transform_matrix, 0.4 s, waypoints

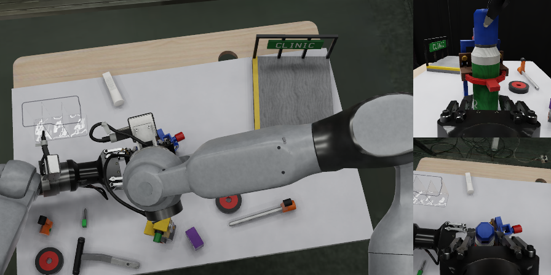R 501 92 192, 49 7 -87, 14 -99 0, 33. L 504 91 63, 8 -96 -25, -100 -8 0, 44. Camera 107 29 1270, 35 -5 -94, -14 -99 0
right matrix: 0.859 0.139 0.493 0.501 0.122 -0.990 0.067 0.092 0.497 0.002 -0.868 0.192; gripper: 0.033
left matrix: 0.021 -0.997 0.076 0.504 -0.254 -0.079 -0.964 0.091 0.967 0.001 -0.255 0.063; gripper: 0.044

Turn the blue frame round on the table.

right matrix: 0.859 0.135 0.493 0.502 0.118 -0.991 0.066 0.091 0.498 0.001 -0.867 0.192; gripper: 0.050
left matrix: 0.020 -0.997 0.078 0.504 -0.250 -0.080 -0.965 0.091 0.968 0.000 -0.251 0.063; gripper: 0.061
